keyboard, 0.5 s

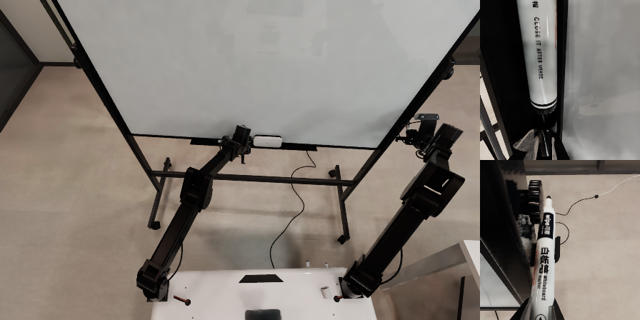R 666 804 679, 7 48 87, 100 0 -8, 14. L 13 959 759, 22 70 68, 6 -70 71, 15. Camera 919, -2 82 57, 100 2 0

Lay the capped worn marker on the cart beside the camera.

R> a9 r12 s94 k1 x14 L> r35 s34 i6 e6 j7 x15
